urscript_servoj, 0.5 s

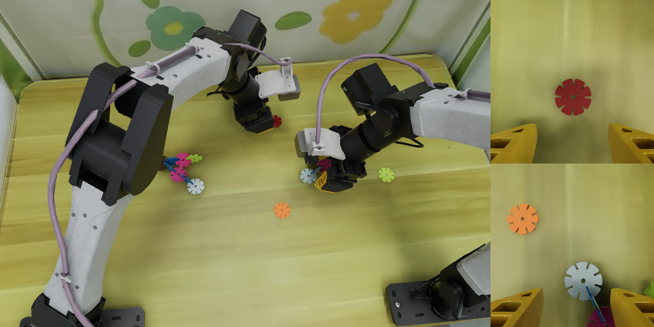R joints 22 96 52 -36 -28 -66, 253 -121 51, -3 50 -86, 100 1 -3, 47. L joints -34 136 107 -44 23 48, 400 -34 39, 3 -48 -88, -100 -8 1, 49. Camera -54 79 736, 43 -8 -90, -9 -99 4
servoj([0.3859, 1.6703, 0.9034, -0.6226, -0.4925, -1.1460]) # right
rq_move(129) # right
servoj([-0.5898, 2.3654, 1.8755, -0.7653, 0.4011, 0.8326]) # left
rq_move(123) # left

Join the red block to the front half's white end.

servoj([0.3938, 1.6726, 0.9219, -0.6144, -0.5138, -1.1591]) # right
rq_move(132) # right
servoj([-0.5952, 2.3698, 1.8881, -0.7469, 0.4383, 0.8486]) # left
rq_move(125) # left
